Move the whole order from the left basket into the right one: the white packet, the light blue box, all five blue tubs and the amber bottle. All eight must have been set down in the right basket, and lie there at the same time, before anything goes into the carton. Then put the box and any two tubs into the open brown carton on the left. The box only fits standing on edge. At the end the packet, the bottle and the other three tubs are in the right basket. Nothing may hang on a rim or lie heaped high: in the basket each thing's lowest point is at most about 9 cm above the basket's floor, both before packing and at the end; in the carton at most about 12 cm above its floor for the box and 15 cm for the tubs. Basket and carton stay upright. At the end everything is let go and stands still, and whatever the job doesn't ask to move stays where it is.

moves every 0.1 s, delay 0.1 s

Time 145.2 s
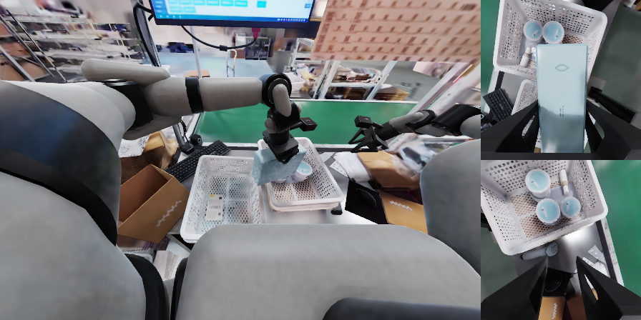C546 R618593359461588526532486594047e618523260 L528583335530594517536505407060e443521301

L431479503501488499490
L432480501501489499490
L432483498500489499490
L430486497500488499490e468477441
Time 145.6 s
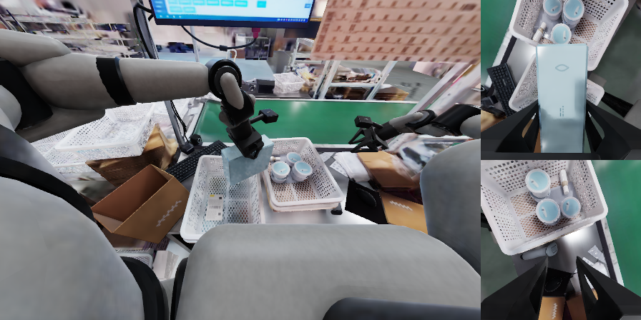C546 R618593359461588526532486594047e618523260 L501577335528594521550504414060e425512282

L430489494500488499490e474477438
L431487493501489500490
L432487493501489500490
L432489491501489499490
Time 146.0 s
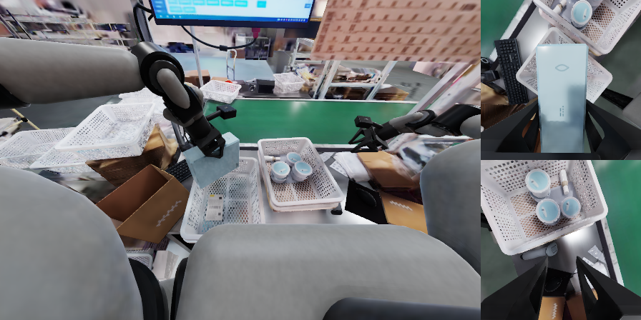C546 R618593359461588526532486594047e618523260 L473574332525594523563502423060e416505259

L431492488501489499490
L432494486500489500490
L432495486499489500490
L433495486500489499490
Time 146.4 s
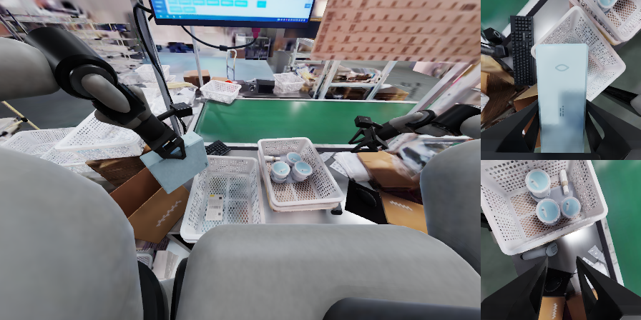C546 R618593359461588526532486594047e618523260 L446573327522594525573501432060e416501239

L429495487500488499490
L432495487500488499490
L436495488500490500490
L449502489500492500490
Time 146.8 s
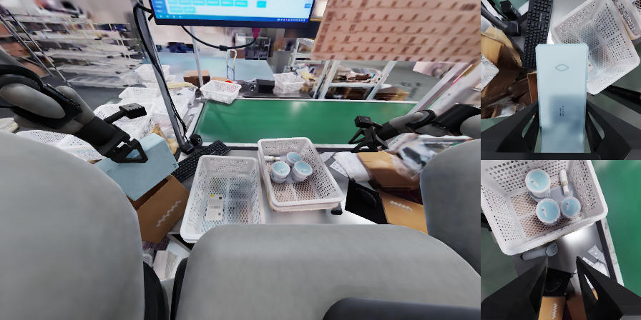C546 R618593359461588526532486594047e618523260 L418572323518594528583501445060e418499229

L459509492500493500490
L477522495500496499490
L486530497
L494535500
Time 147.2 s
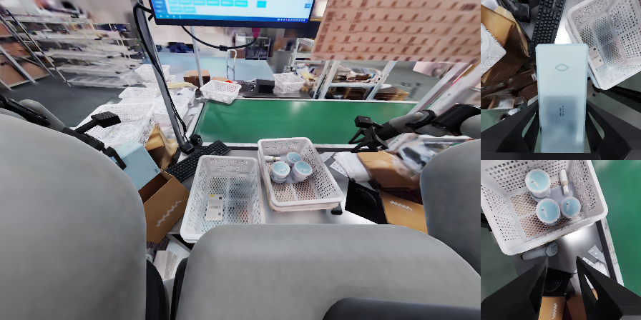C546 R618593359461588526532486594047e618523260 L406581319517594529587499450060e418499229

L498535503
L501538505
L501543504
L500550502
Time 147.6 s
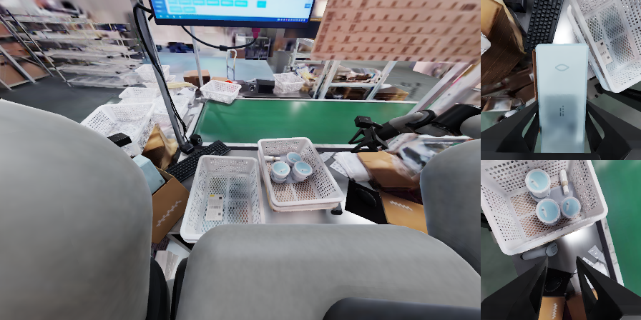C546 R618593359461588526532486594047e618523260 L406598320516594529587500450060e416503235

L502554502
L503556503
L503556504
L502547503
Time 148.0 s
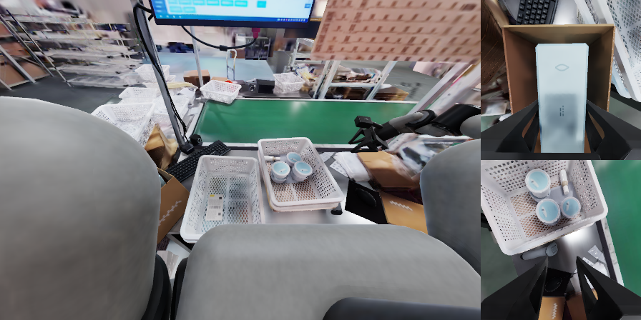C546 R618593359461588526531486594047e618523260 L406621320516594529587500450060e412510246

L503539502
L502527503
L500521504
L500515504
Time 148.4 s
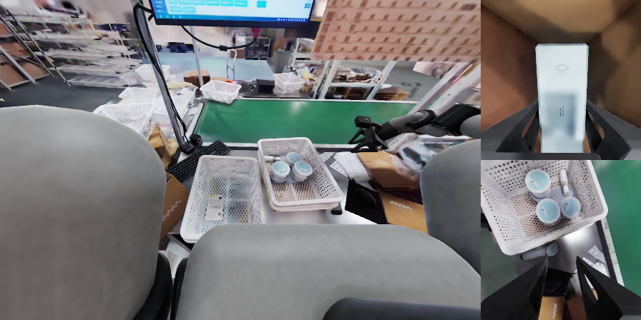C546 R618593359461588526531486594047e618523260 L407635319517594528586499450060e410518254

L499513504
L499505505
L499499506
L499496507
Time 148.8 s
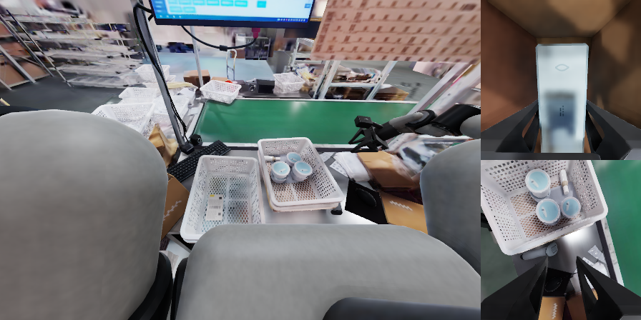C546 R618593359461588526531486594047e618523260 L407639319517595528586499450060e410521256

L499496506
L498496505
L499496505
L499496505
L500497503
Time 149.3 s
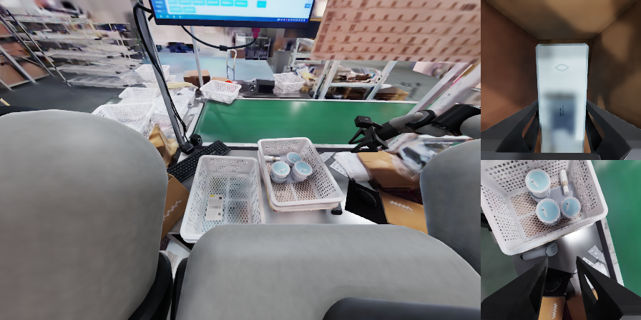C546 R618593359461588526531486594047e618523260 L407639320517594529587500450060e410521256

L500498502
L500498501
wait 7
L500499500500500500514
L500499500500500500512
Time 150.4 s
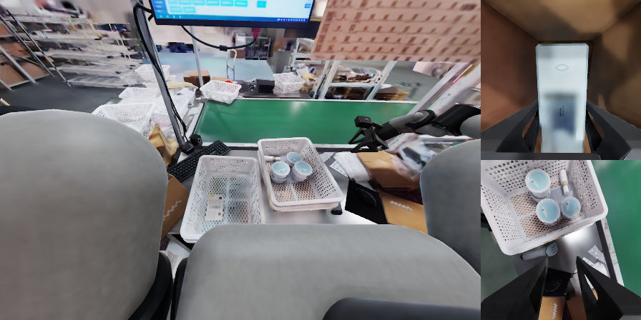C546 R618593359461588526531486594047e618523260 L406638320517594529587500450060e410521256

L500499500499500500511
L500502497
L501502496
L501502497
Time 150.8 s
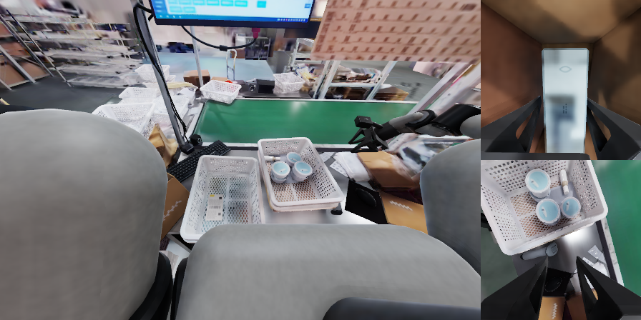C546 R618593359461588526531486594047e618523260 L406638321516594530587501450070e410520256

L501501497
L500491498
L500481498
L500461500
L500449500
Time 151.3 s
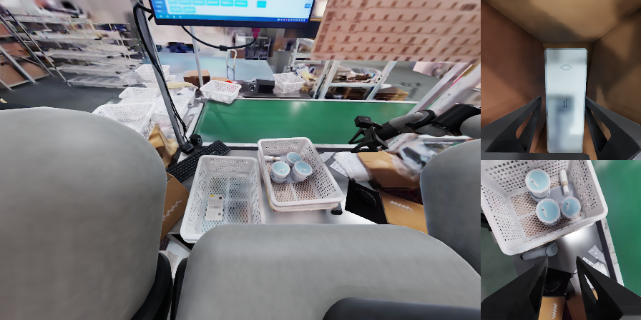C546 R618593359461588526531486594047e618523260 L406631320516594529587500450070e411516252

L498441501
L498439500
L503443503
L506447505501502501500
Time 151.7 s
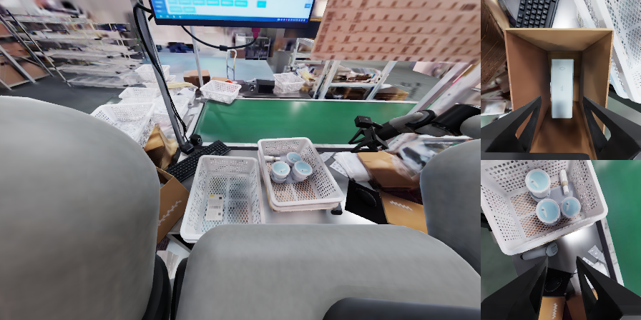C546 R618593359461588526531486594047e618523260 L406609321516594529587500451070e413507242

L519462506500506502500
L529472510499508503500
L546486516498513503500
L558494522498516504500
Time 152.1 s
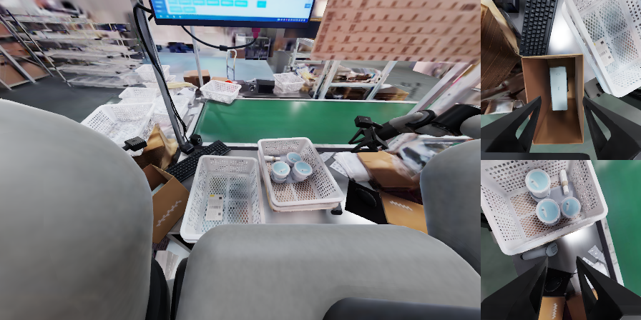C546 R618593359461588526531486594047e618523260 L416597324515596526582503443070e414504240

L567499524497518504500
L566498525497518505500
L565498526498518505500
L566499525498518505500
